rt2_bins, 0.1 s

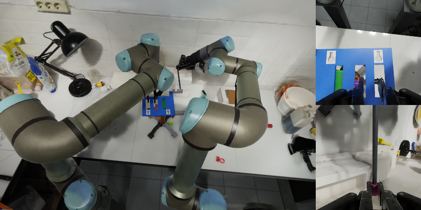R 699 -128 278, 19 67 -72, -7 74 67, 13. L 445 13 293, -25 -2 -97, -8 100 0, 27. Camera -96 -38 1053, 56 2 -83, 6 -100 2

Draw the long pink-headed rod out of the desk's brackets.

0 128 128 128 128 128 128 255 129 128 137 128 128 128 175
